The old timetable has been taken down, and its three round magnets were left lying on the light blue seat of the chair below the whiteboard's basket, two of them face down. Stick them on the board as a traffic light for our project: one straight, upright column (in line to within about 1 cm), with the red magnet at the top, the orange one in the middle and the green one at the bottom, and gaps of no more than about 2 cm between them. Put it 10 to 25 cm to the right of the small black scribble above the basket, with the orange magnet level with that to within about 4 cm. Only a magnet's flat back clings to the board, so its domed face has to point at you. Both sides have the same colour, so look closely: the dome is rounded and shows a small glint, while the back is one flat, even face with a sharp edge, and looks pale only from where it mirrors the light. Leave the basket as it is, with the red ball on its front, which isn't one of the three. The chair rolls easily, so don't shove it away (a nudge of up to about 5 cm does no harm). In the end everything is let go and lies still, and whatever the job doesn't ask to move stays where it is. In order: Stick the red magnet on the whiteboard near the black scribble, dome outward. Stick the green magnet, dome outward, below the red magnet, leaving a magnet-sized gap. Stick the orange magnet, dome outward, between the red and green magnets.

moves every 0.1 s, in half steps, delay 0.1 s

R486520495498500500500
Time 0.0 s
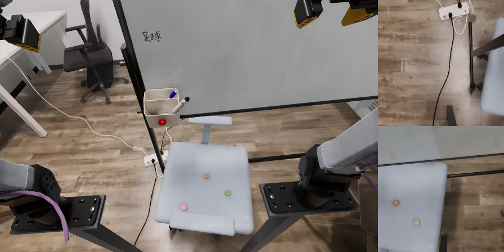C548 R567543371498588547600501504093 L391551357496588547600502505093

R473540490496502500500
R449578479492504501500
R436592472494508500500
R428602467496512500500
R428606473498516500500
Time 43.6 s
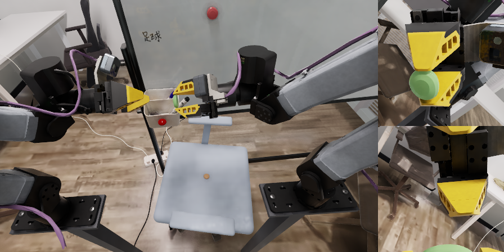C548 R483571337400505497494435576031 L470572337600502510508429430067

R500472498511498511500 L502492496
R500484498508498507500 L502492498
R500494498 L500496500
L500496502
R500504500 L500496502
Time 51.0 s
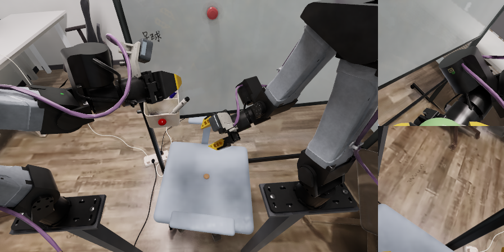C548 R503619344413548490467458584054 L488571354579519559560455434027

R519652547504496470505 L518472583522434524500
R519654551504498470505 L517472581524434524500
R517656549504498470500 L517470579524434524500
R519658547502500470500 L517474575522434524500
R521660544500500468500 L517474573522436524500
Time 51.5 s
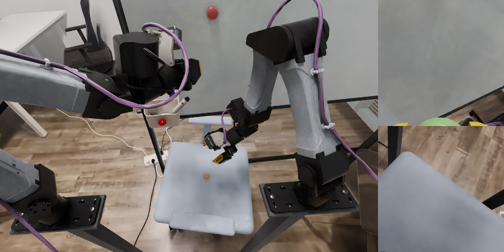C548 R506651350426566486457470585061 L497569368553520583584474453027

R521662542498500466505 L517476573522436524500
R521664540494500464505 L519482571522436524500
R522664536493500461500 L519490569522438524500
R526666526487502457500 L522494568522440524500
R525666514481502449500 L518496565521446519500
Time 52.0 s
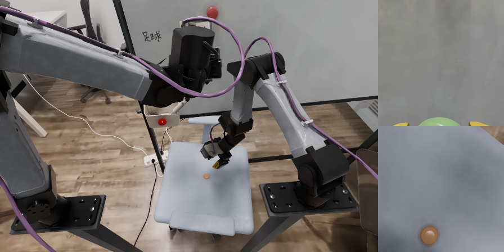C548 R507684363441580489452476584065 L505569383521514597598492480027

R526666508480502443500 L514496561521450517500
R520642493482506437500 L502494556517458513500
R521618479485510431500 L494494558515462511500
R523576459491512431500 L485490549512468507500
R525550452496516434500 L475488546510472505500
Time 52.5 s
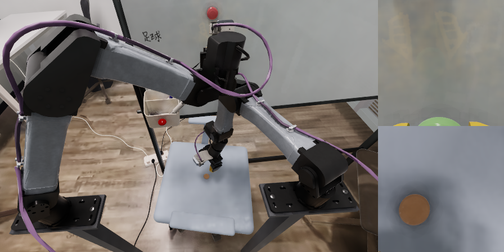C548 R504711372467594491446489583065 L511571394500504600600504500027

R534534448502516444500 L472488532506478502500
R539532457507518452500 L477490518504484500500
R540532467509518462500 L483494511502488500500
R542534467506516470500 L485498507502490500500
R542532469501512478500 L487498507502490500500
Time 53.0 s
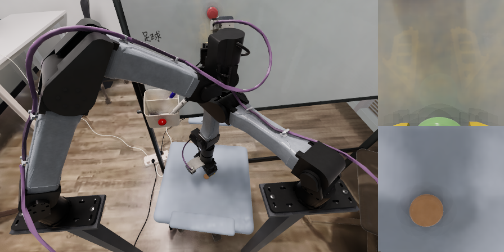C548 R502714369492600500448496585065 L509570398494501600600506506027

R538528470497510484500 L487500507500490498500
R534524474497508490500 L489500507500492500500
R528520476495506492500 L492502505
R528520474495506492500 L494504504
R526520474494506494500 L500504500
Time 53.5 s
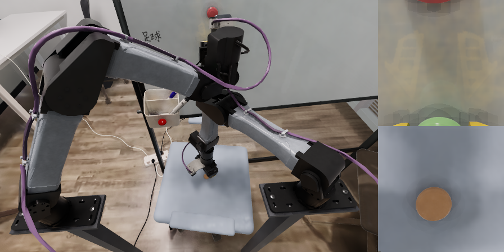C548 R504716368497600502450496586065 L507569399489500599599505511027

R524518476494504494500 L502504498
R517512483496504496500
R509504493
hold
hold
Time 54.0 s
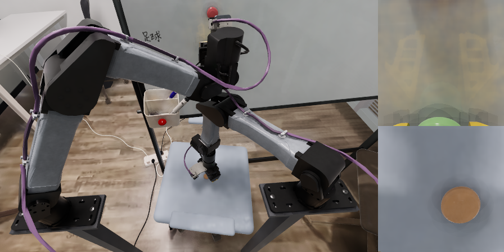C548 R507718364500600500452500588065 L507569399489500599599505511027

R498498504
R496498506
R496498504
R496498504
R496498504
R498498504
R498498504
R498498504
R498498504
R498498504
R498498504
R498498504
R498498504
R498498504
R498498504 L499498510500498498500
R498498504 L499496518
R498498504 L499496516
R498498504 L497496514
